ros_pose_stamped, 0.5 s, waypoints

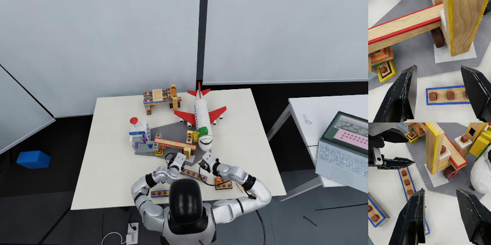R 264 -101 178, 58 53 -62, 69 -72 3, 36. L 309 25 114, 73 -23 -64, -48 -84 -25, 51. Camera -83 6 1153, 52 -3 -85, -9 -100 -2
right_pose: {position: {x: 0.2643, y: -0.1006, z: 0.1780}, orientation: {x: -0.832, y: -0.341, z: -0.411, w: 0.150}}
right_gripper: {position: 0.0357}
left_pose: {position: {x: 0.3092, y: 0.0250, z: 0.1142}, orientation: {x: -0.861, y: 0.280, z: -0.424, w: 0.007}}
left_gripper: {position: 0.0508}

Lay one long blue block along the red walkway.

right_gripper: {position: 0.0362}
left_pose: {position: {x: 0.2365, y: -0.0229, z: 0.0826}, orientation: {x: -0.846, y: 0.209, z: -0.482, w: -0.092}}
left_gripper: {position: 0.0516}
